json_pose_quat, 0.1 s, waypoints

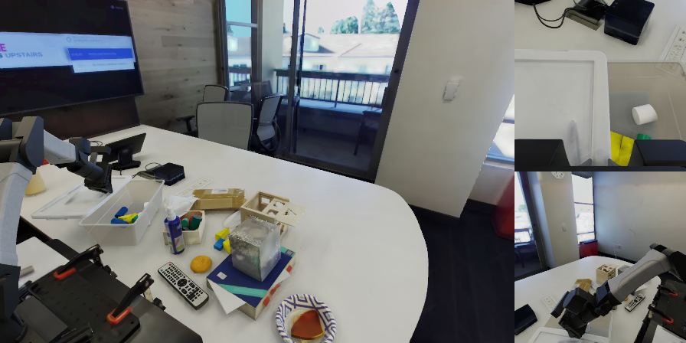R 443 393 152, 63 31 -71, 46 -89 3, 16. Camera -14 -529 654, 79 43 -44, 48 -88 0
{"arm": {"position": [0.443, 0.393, 0.152], "rotation": [0.077, -0.897, -0.225, -0.373], "gripper": 0.016}}

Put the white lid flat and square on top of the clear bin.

{"arm": {"position": [0.457, 0.369, 0.186], "rotation": [0.096, -0.883, -0.230, -0.397], "gripper": 0.000}}
